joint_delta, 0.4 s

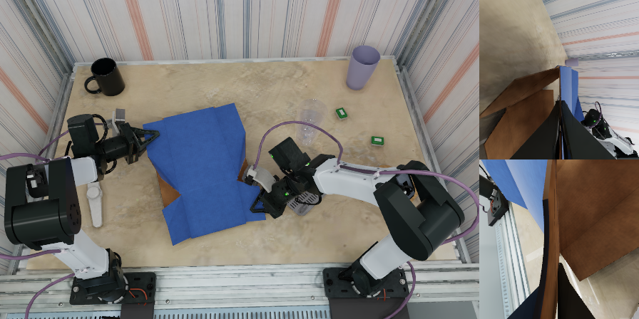R joints 38 89 42 -22 -36 -13, 183 -42 57, -12 64 -76, 81 -37 -45, 2. L joints 9 94 37 23 63 -53, 369 217 134, 52 -81 -27, 5 -28 96, 3. Camera -169 -2 936, 50 0 -87, -2 -100 -1

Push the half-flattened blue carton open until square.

R453532537487486322498 L515405400573431413497
